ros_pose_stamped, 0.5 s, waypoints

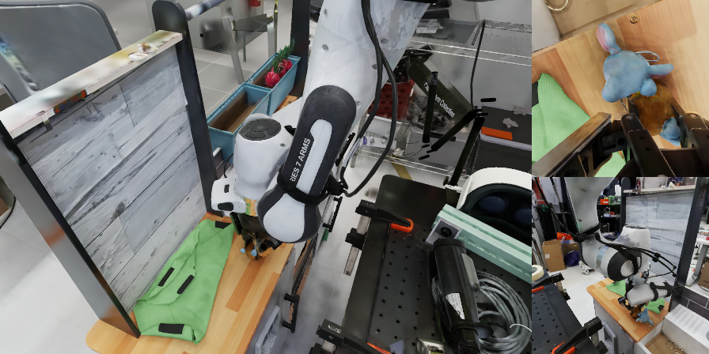R 567 -35 22, 6 0 -100, -95 30 -5, 32. Camera 334 379 679, 33 -67 -67, -90 -44 0
pose: {position: {x: 0.5668, y: -0.0352, z: 0.0215}, orientation: {x: -0.589, y: 0.807, z: -0.015, w: 0.025}}
gripper: {position: 0.0316}

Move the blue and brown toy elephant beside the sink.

pose: {position: {x: 0.5718, y: -0.0338, z: 0.0175}, orientation: {x: -0.591, y: 0.806, z: -0.020, w: 0.026}}
gripper: {position: 0.0000}
